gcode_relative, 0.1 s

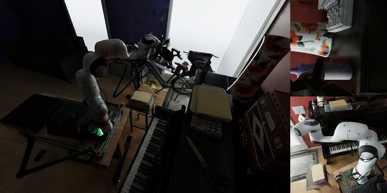R 286 -564 628, -54 -79 -28, -1 34 -94, 88. Camera -556 -518 1102, 69 17 -70, 23 -97 0

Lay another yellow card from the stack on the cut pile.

G91 G1 X20.9 Y5.7 Z-55.4 A6.7 B0.9 C3.8 S88.3
